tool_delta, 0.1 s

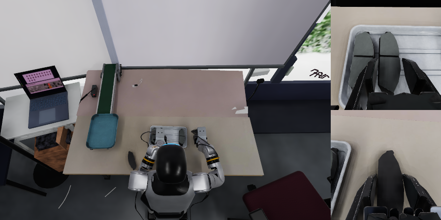R 202 1174 534, -4 67 74, 100 0 5, 41. L -33 1162 525, 4 66 75, 100 0 -5, 39. Camera 1189, 0 85 53, 100 1 0

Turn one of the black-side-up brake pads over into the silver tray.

R501501501500501500483 L502499495500498501499
